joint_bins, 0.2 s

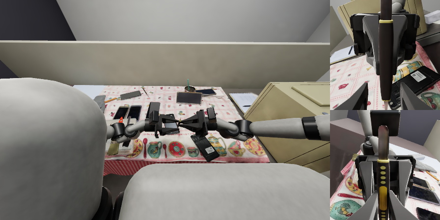R joints -55 62 -93 -107 28 -53 -20, 330 -7 166, 0 100 0, 94 0 34, 11. L joints -44 63 -82 -106 25 -52 -24, 340 9 142, -1 -100 0, -94 0 -34, 33. Torso joints 600. Base. Camera 63 61 508, 71 0 -70, 0 -100 0

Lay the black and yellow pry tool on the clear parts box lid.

128 128 128 128 128 128 128 0 128 128 128 127 127 128 130 0 128 128 128 128
